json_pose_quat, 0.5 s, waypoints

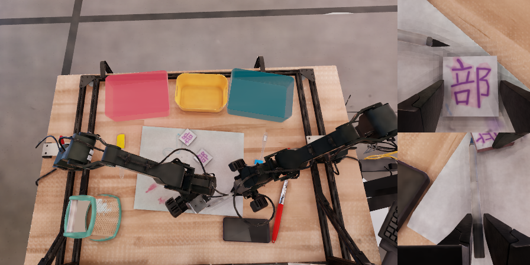R -127 -124 49, -28 55 -78, 91 41 -4, 8. L -154 15 23, -31 -22 -92, -58 82 0, 49. Camera -220 -9 972, 33 1 -94, -3 -100 -2
{"right": {"position": [-0.127, -0.124, 0.049], "rotation": [0.286, -0.517, -0.790, -0.163], "gripper": 0.008}, "left": {"position": [-0.154, 0.015, 0.023], "rotation": [0.185, 0.296, -0.935, 0.058], "gripper": 0.049}}

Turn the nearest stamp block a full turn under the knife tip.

{"right": {"position": [-0.104, -0.123, 0.019], "rotation": [0.354, -0.359, -0.849, -0.155], "gripper": 0.000}, "left": {"position": [-0.154, 0.016, 0.030], "rotation": [0.165, 0.404, -0.897, 0.073], "gripper": 0.070}}
